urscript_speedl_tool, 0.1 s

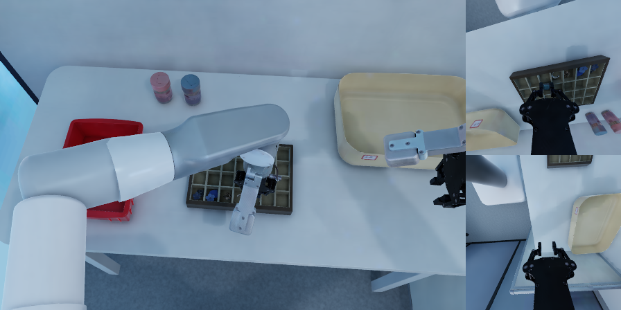R 353 593 231, 0 100 0, 7 0 100, 29. L 49 800 308, -1 100 0, -97 -1 26, 17. Camera 862, 0 89 45, 100 0 0

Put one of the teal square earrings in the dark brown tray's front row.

speedl(in_tool([0.000, 0.000, 0.000, 0.00, 0.00, 0.00]), a=5) # right
rq_move(147) # right
speedl(in_tool([0.005, -0.020, -0.001, 0.00, 0.00, 0.00]), a=5) # left
rq_move(210) # left
